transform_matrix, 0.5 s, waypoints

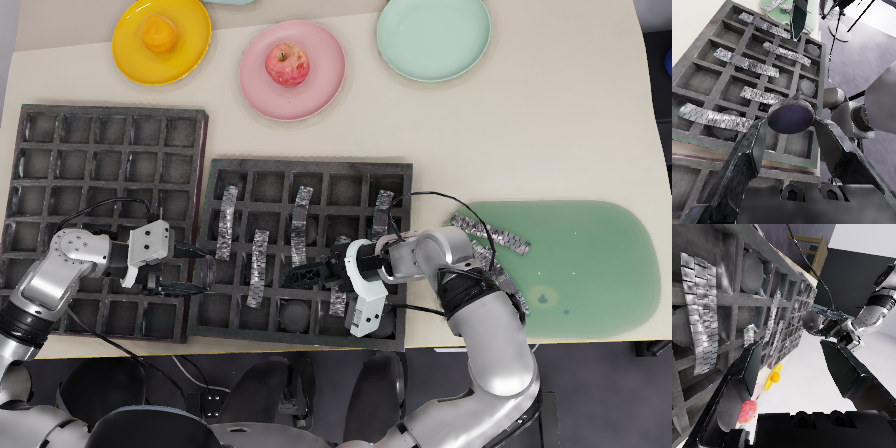R 247 -42 122, -7 87 -49, -27 46 85, 64. L 251 116 118, -5 -75 -66, -95 -16 26, 49. Camera 147 -203 867, 22 16 -96, 2 -99 -16
right matrix: -0.959 -0.273 -0.072 0.247 -0.195 0.457 0.868 -0.042 -0.204 0.846 -0.492 0.122; gripper: 0.064
left matrix: 0.298 -0.953 -0.051 0.251 -0.646 -0.161 -0.746 0.116 0.703 0.255 -0.664 0.118; gripper: 0.049

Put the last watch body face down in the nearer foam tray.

right matrix: -0.985 -0.146 -0.093 0.265 -0.128 0.253 0.959 -0.049 -0.117 0.956 -0.267 0.136; gripper: 0.065
left matrix: 0.162 -0.986 -0.030 0.266 -0.443 -0.046 -0.895 0.047 0.882 0.158 -0.445 0.138; gripper: 0.037
